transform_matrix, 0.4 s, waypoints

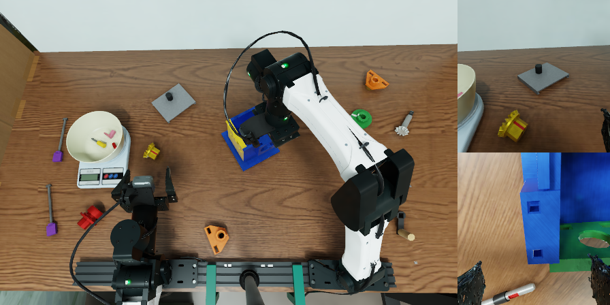R 354 -57 156, -2 -1 -100, 88 47 -3, 70. L 241 263 169, 99 8 -15, 7 -99 -9, 92. Camera 68 33 799, 34 4 -94, 0 -100 -4
right matrix: -0.467 0.884 -0.025 0.354 0.884 0.467 -0.007 -0.057 0.005 -0.025 -1.000 0.156; gripper: 0.070
left matrix: 0.159 0.067 0.985 0.241 -0.080 -0.994 0.080 0.263 0.984 -0.091 -0.153 0.169; gripper: 0.092

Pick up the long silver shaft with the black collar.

right matrix: -0.479 0.878 -0.014 0.359 0.878 0.479 -0.008 -0.053 0.000 -0.016 -1.000 0.156; gripper: 0.069
